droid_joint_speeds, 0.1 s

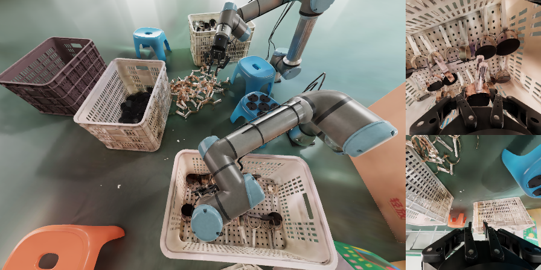R joints 99 -80 100 -145 -46 -45, 581 105 371, 31 75 -58, -93 37 -2, 33. L joints 113 -45 53 -79 -107 -220, 620 635 154, -17 -39 -91, 92 -40 0, 64. Camera 679 757 837, -4 -52 -85, -100 7 0

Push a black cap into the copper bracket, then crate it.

[0.00, 0.00, 0.00, 0.00, 0.00, 0.00, 0.62, 0.00, 0.06, 0.10, -0.17, 0.00, 0.00, 0.45]
